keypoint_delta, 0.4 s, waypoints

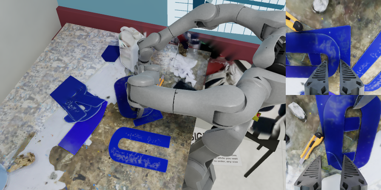R 4 1175 1002, -4 98 17, -97 0 -23, 89. L -25 1189 781, -17 99 -4, 25 0 -97, 49. Camera 1210, 0 79 61, 100 -1 0

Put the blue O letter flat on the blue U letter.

R497504502503500503494498499 L500500500498500508502500492
